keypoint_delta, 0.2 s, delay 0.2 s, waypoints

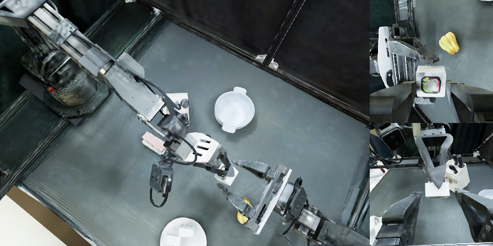R 96 538 74, -83 8 55, 56 1 83, 56. L 84 528 81, 65 61 -45, -51 79 34, 37. Camera 706, 0 94 35, 100 0 0

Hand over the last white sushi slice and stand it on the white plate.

R498500497518502527485501477 L500500501507490494494508502
